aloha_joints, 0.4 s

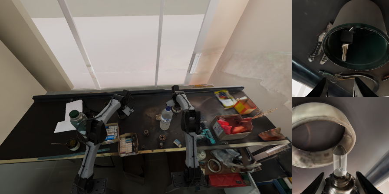R joints -1 140 124 -51 19 -108, 565 -374 77, 37 -33 -87, 92 28 28, 32. L joints -25 140 131 -64 -24 103, 521 145 111, 43 25 -87, -78 59 -22, 29. Camera -91 -37 907, 67 -4 -74, -7 -100 0
[-0.428, 2.436, 2.293, -1.113, -0.416, 1.797, 0.30, -0.017, 2.447, 2.165, -0.887, 0.329, -1.890, 0.33]

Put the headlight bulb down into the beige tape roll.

[-0.428, 2.436, 2.293, -1.113, -0.416, 1.797, 0.30, -0.018, 2.485, 2.123, -0.851, 0.329, -1.889, 0.26]
